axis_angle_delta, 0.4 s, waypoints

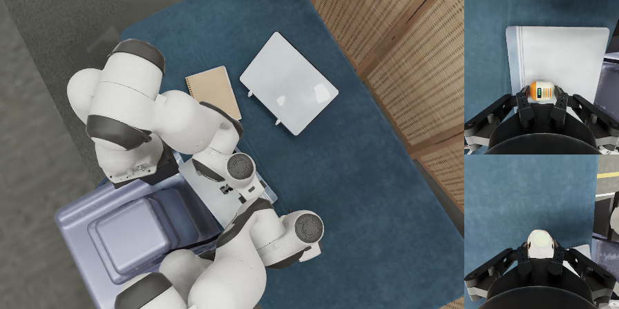R 318 -213 112, 0 0 -100, -100 8 0, 49. L 247 -4 32, 0 0 -100, -98 -21 0, 57. Camera 157 -130 1369, 8 16 -98, 89 -45 0

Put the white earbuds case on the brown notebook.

right rotation: -0.93 -0.36 0.09 0.1; gripper: 0.9
left position: 0.0 0.0 0.9; gripper: 1.1
